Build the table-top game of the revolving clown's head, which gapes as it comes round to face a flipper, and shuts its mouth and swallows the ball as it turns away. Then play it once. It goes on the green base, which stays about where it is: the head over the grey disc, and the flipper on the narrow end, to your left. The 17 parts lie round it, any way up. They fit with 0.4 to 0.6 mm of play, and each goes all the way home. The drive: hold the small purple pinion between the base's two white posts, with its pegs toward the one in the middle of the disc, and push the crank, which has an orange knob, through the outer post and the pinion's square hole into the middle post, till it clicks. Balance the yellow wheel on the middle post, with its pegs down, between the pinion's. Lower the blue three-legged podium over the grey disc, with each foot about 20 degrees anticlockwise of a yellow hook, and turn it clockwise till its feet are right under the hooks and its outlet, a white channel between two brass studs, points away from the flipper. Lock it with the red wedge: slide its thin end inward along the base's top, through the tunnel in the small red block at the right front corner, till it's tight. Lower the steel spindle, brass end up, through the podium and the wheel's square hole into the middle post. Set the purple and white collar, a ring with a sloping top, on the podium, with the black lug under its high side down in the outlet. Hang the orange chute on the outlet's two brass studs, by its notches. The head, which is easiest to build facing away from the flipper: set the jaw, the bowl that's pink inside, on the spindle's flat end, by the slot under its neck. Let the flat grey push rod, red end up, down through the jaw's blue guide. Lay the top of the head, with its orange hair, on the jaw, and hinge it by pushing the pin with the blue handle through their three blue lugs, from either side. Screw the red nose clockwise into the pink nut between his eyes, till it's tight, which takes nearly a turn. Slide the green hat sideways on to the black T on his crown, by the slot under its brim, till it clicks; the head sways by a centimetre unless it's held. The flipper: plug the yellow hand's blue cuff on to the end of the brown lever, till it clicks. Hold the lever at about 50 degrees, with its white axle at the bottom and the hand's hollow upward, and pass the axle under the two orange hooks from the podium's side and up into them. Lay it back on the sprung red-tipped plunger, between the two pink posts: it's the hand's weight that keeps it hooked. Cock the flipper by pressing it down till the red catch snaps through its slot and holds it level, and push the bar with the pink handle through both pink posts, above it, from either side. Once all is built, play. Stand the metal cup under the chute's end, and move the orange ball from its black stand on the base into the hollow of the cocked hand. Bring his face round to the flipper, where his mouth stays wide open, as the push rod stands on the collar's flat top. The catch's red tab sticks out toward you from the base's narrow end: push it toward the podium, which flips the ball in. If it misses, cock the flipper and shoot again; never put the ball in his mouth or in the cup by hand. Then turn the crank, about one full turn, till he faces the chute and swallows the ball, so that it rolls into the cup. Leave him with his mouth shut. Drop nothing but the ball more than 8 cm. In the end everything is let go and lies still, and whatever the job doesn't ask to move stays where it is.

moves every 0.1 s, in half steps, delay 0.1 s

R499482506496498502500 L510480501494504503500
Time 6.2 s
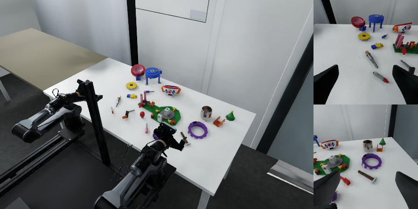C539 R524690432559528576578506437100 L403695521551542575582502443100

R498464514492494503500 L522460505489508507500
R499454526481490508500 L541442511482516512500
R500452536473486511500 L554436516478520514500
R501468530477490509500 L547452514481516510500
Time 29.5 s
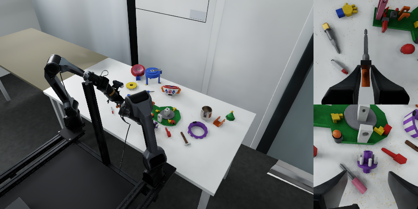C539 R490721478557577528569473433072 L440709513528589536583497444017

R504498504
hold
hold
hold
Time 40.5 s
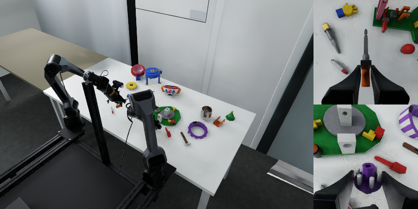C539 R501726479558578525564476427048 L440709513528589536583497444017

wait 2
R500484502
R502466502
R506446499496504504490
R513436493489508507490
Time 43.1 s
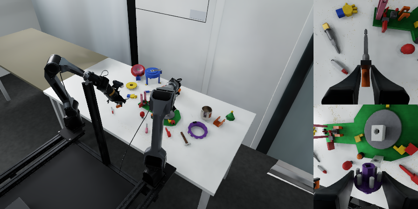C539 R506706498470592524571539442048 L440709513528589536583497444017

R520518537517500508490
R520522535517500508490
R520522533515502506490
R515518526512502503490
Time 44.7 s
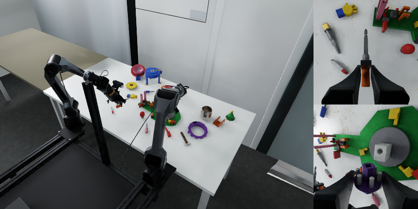C539 R509713504464587534570549448048 L440709513528589536583497444017

R502508502
hold
hold
hold
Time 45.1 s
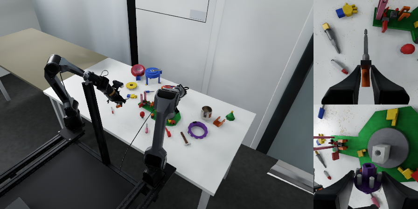C539 R509714504465587535569549447048 L440709513528589536583497444017

hold
R498504496
R499508492
R499510492498498500490
R500506496
hold
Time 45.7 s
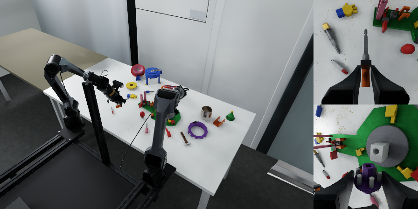C539 R509715503464587534569549447048 L440709513528589536583497444017

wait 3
R502506498
R502514496
R500518498
R500520498
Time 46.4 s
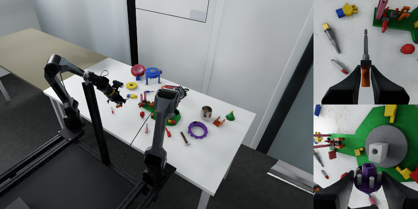C539 R509717503464587533570549448048 L440709513528589536583497444017

R496514498
R491508495
R494508497500500502490
R496508500500500504490
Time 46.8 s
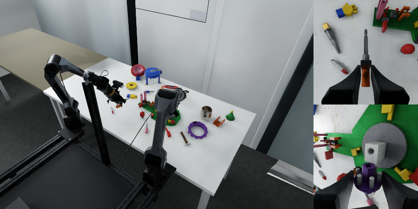C539 R509719502465587533570548447048 L440709513528589536583497444017

R496506500
R498504500
hold
hold
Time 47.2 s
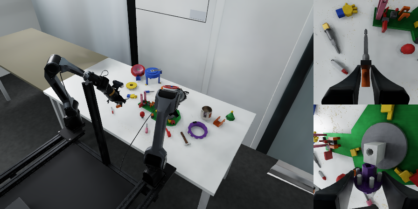C539 R509720502464587533569549447048 L440709513528589536583497444017

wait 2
R498502500498500502490
R500508502496500504490
R500512502
R500514502
R500514502
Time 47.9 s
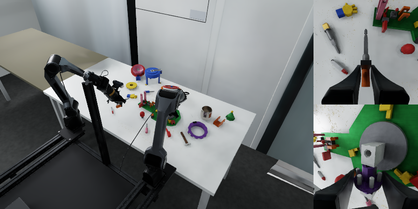C539 R509722502463587532569549446048 L440709513528589536583497444017

R502512504
R502508504
R502502502
R502500502
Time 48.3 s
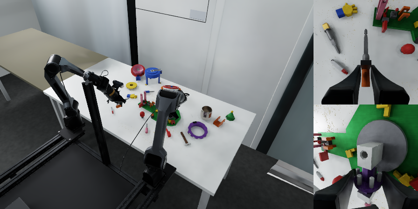C539 R509724502462587531568549446048 L440709513528589536583497444017

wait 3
R498498504 L509480493498502498490
R496498504 L516460488496504498490
R496498504 L534464466489510493490
R496498502 L547478445481514490490
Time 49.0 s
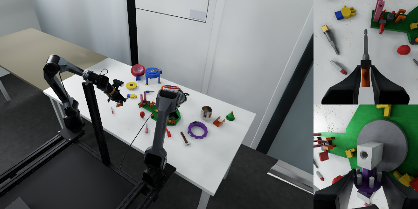C539 R509724502462587531568549446048 L442705512530589534582495443017

R496498502 L550490437479514488490
R496498504 L556498432478514485490
R496498504 L563504429478516483490
R496498502 L563508429478516483490
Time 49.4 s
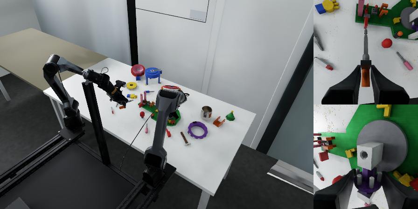C539 R509724502462587531568549446048 L449705502537590521577483438017

L565508427476514481490
L565506425476512481490
L563504425478512481490
L565504425478510479490
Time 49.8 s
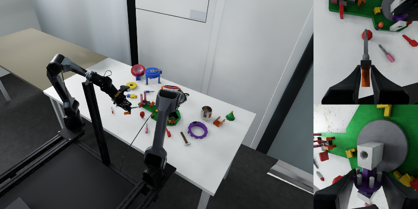C539 R509724503462587531568549446048 L458707490546588507570469436017

L567504423476508477490
L565504427476506477490
L567504427479502475490
L569504427479500473490
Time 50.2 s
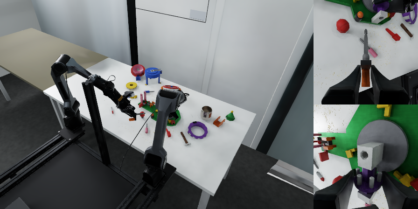C539 R509724503462587531568549446048 L467709479555583495564454439017

L564504433479498473490
L568508437481492470490
L569514442482488466490
L553510458487488472490
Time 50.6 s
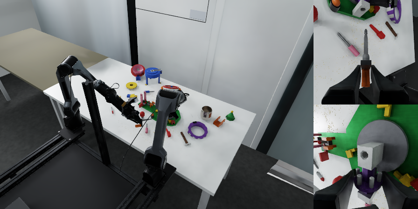C539 R509724503462587531568549446048 L477712468567573489558439446017

L546518471493482473490
L543526481499478472490
L536534500507470473490
L526534515513466473490
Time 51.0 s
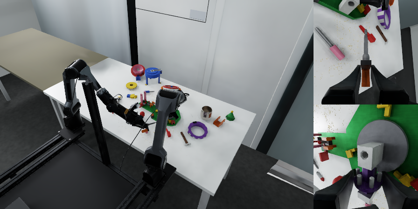C539 R509724503462587531568549446048 L484716464578562495554430454017

L517530530521468476490
L508524535522472480490
L504520535520478486490
L503514529513484491490
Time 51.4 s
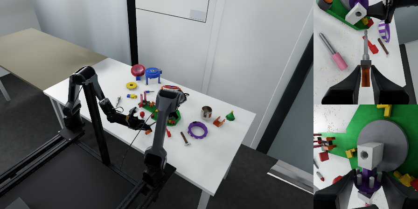C539 R509724503462587531568549446048 L487721468584553514553428455017

L503512523509490495490
L506508519508494497490
L508508519506496497490
L510506521506496497490
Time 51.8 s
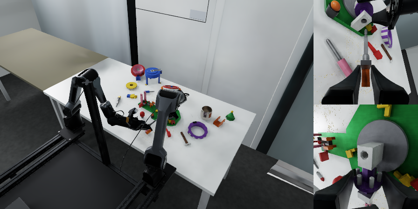C539 R509724503462587531568549446048 L487723471583552519554429454017

L512506519505496495490
L511502513505496495490
L509498505503498494490
L510494501
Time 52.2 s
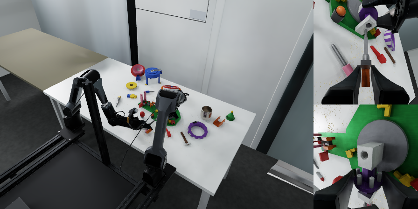C539 R509724503462587531568549446048 L487724474583551522555430454017

L510494501
L508494499
L508494499
L506496501
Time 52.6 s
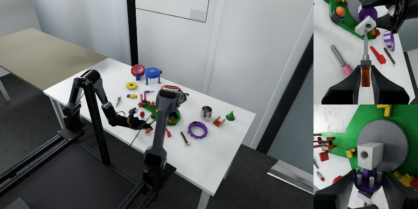C539 R509724503462587531568549446048 L488724474584550522554430454017

L504498498
hold
hold
hold
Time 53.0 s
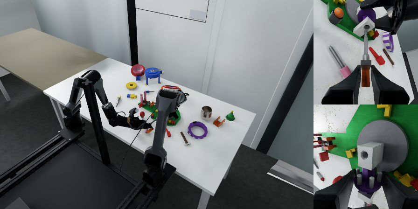C539 R509724503462587531568549446048 L488724474584549522554429454017

hold
L506500503
L511500505500504502490
L509500505
L507502507
L507504511
L509504511
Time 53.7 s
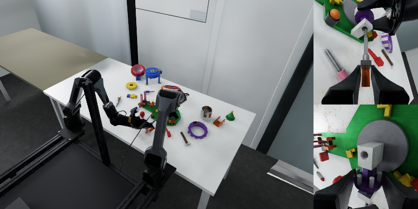C539 R509724503462587531568549446048 L490723476585549521553429453017

L509504513
L505506509
L502506504
L500504502
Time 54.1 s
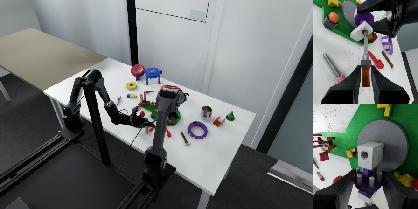C539 R509724503462587531568549446048 L492723477585549521553429453017

L500504502
L498504502
L498504502
L498504500
hold
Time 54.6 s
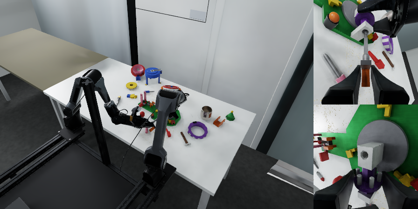C539 R509724503462587531568549446048 L492724477584550521553429453017

hold
hold
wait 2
L511498513
L521498525
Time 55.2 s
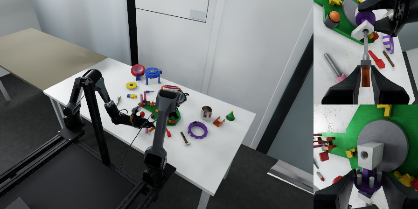C539 R509724503462587531568549446048 L492724477584550521553430453017

L527498529502500498490
L523500527
L520500522
L513500512
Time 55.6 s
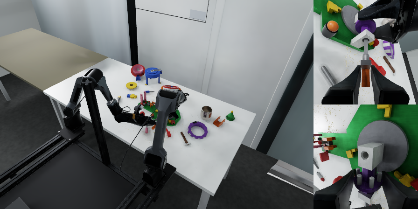C539 R509724503462587532568549446048 L496723482584549522553429453017

L511500511
L511500511
L513500512
L513500512
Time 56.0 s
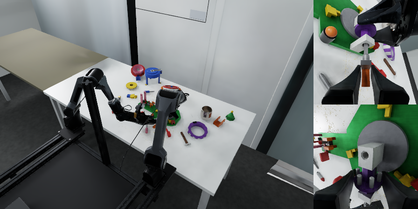C539 R509724503462587532568549446048 L497724484584550521554430453017

L515500514
L511500509
L507500505
hold
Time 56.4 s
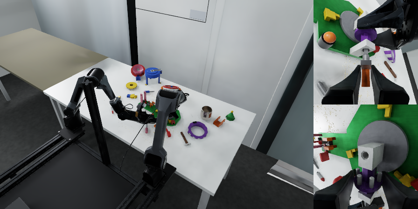C539 R509724503462587532568549446048 L499724486584550522554430453017

hold
hold
hold
R500500500500498500514
R500500500500498500512
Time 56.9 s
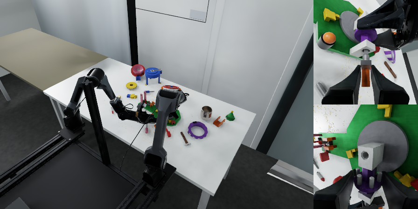C539 R509724503462587532568549446052 L499724486584550521553430453017

R500500500500498500507
hold
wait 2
R509486495
R516470488
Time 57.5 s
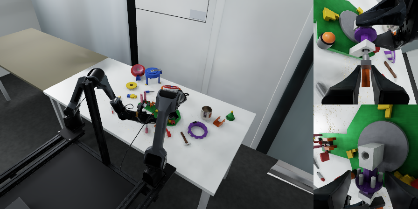C539 R509723503462587532568550447059 L499724486584550521553430453017

R520460482
R524454481
R520468486
R513482491
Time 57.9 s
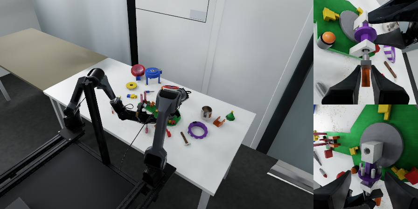C539 R511717501461587532569550448059 L499724486584550521553430453017

R507492495
R505496495
R506496497
R506496497
R504496496
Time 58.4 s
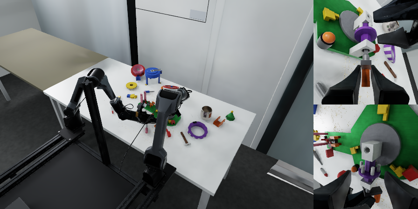C539 R512717501461587531569550447059 L499724486584550521553430453017

R502498498
R502498498
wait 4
L504498504500498498490
L507496509502496498490
L507496511
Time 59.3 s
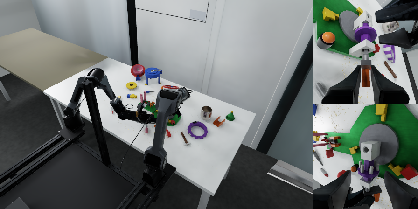C539 R512716500462587531569550447059 L499724486584550521553430453017

L508496515
L512496518
L512498519
L509500513
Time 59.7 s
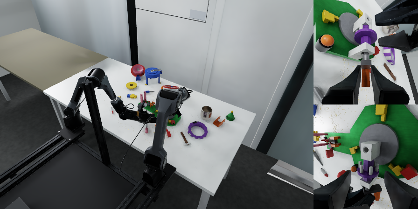C539 R512716500462587531569550447059 L501723488584549523554429454017

L505500509
L505498507
L505498507
L505498507
L505498507
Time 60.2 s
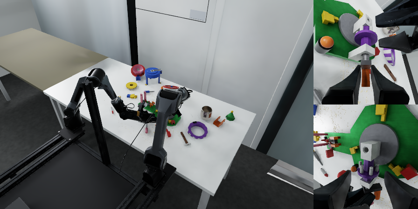C539 R512716500462587531569550447059 L501724488584549522554429454017

L505498505
L504498504
L502496500
L502496500
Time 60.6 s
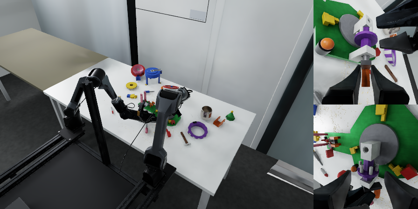C539 R512716500462587531569550447059 L501724489584549523554430453017

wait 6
L504498504
L507496509
L511496511
L511494513500498498490
L509494511
L505494507
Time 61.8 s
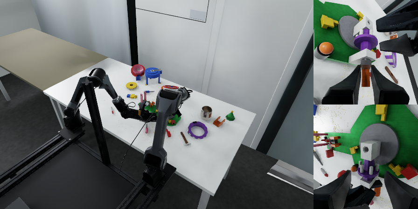C539 R512716500462587531569550447059 L502724490584550523554430453017

L504494504
L504494504
L504496504
L502494504
L502496504
L502496504
L502496504
L502496502
L502496502
L502496502
L502496502
L502496502
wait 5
L500498498
L500498496
L500498496500500500514
L503498494500502500512
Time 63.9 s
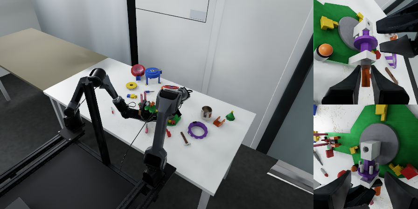C539 R512716500462587531569550447059 L503723491584549523554430453021

L501500494500502500507
L493510491
L493510491
L493510491
L479504490
L469496488
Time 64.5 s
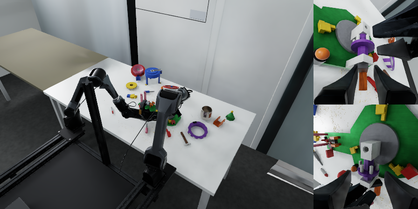C539 R512716500462587531569550447059 L504722491585547524553429453029

L463494486
L470498484
L470508482499502508500
L463522486499502512500
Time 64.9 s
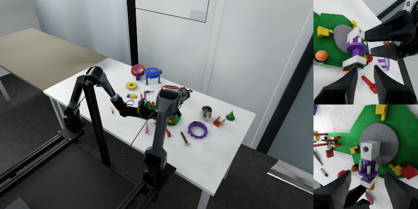C539 R512716500462587531569550447059 L502716491587543524549427452029

L461526487498502514500
L461526487498502514500
L461526487498502514500
L461526485498502514500
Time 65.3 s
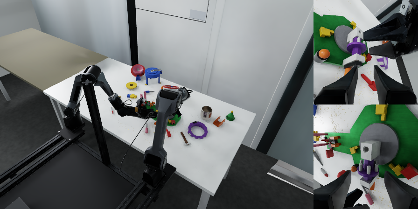C539 R512716500462587531569550447059 L499714490587543524549427453029

L467528488498502514500
L473532489498502514500
L475534491498502514500
L475534491498502514500
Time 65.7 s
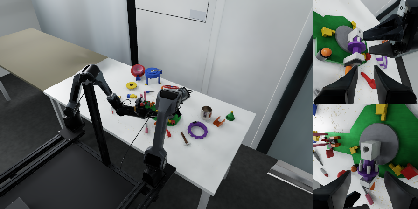C539 R512716500462587531569550447059 L498714489587543524549427453029

L477534491498502514500
L477534491498502514500
L481530492499502512500
L487522494499502510500
L492514497499500506500
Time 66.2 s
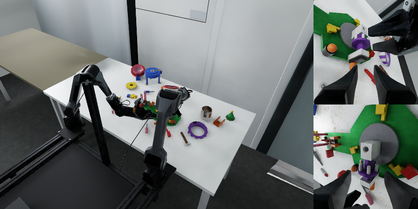C539 R512716500462587531569550447059 L496717489585547523552429453029

L496508498
L498504500
hold
hold
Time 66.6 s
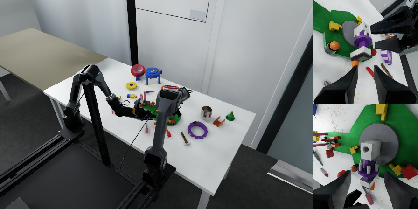C539 R512716500462587531569550447059 L495717488585548524553430453029

hold
R504480496 L490480503
R511458493 L477458505502500502500
R526452487503504494500 L484446532505500507500
R538454482505508489500 L497446558509500509500
R544462481508510487500 L507452575511500509500
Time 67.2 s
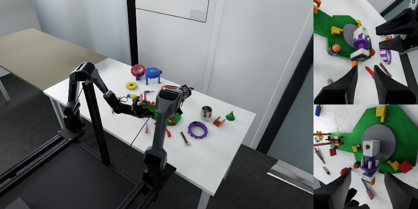C539 R516709498464587533569549447059 L492712491582551524556433451029

R541482481506508487500 L514454584511498509500
R534500486506508487500 L518454585511500507500
R531510490506508487500 L518454585511502507500
R523508495505504491500 L514464556508502503500
